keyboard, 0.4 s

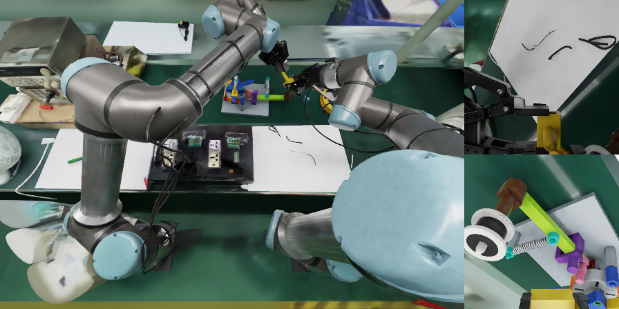R 232 530 525, -43 71 55, -63 20 -75, 36. L 194 496 561, 65 67 -37, -43 72 55, 32. Camera 753, 0 93 38, 100 0 0

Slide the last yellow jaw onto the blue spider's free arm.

R> x36 L> d6 f10 s9 j1 z5
